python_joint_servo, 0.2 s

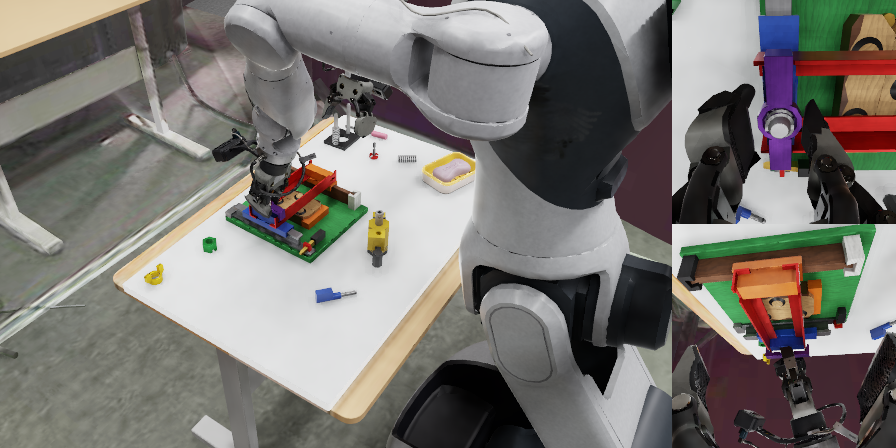R joints 33 -100 -101 -88 -164 29 27, 436 -152 165, 5 37 -93, -99 15 1, 108. L joints -12 -89 57 -73 -77 28 -8, 471 81 89, 26 -1 -96, -3 -100 0, 30. Camera -219 846 883, 43 -64 -64, -83 -56 0
right.servo_j([0.571, -1.748, -1.763, -1.535, -2.858, 0.503, 0.477])
right.gripper.move(0.108)
left.servo_j([-0.201, -1.560, 1.003, -1.276, -1.341, 0.487, -0.140])
left.gripper.move(0.030)

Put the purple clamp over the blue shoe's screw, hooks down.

right.gripper.move(0.109)
left.servo_j([-0.181, -1.566, 1.007, -1.255, -1.338, 0.482, -0.138])
left.gripper.move(0.000)
